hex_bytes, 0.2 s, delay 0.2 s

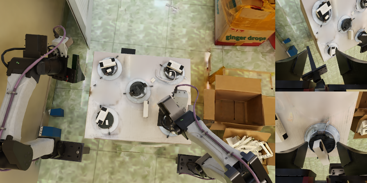R 156 1004 129, 5 94 33, 99 -1 -12, 87. L -248 850 291, 46 82 34, 87 -35 -34, 85. Camera 1037, 0 97 25, 100 0 0

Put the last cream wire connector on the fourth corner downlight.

8857F46E081F82382C00080080080080080080005C
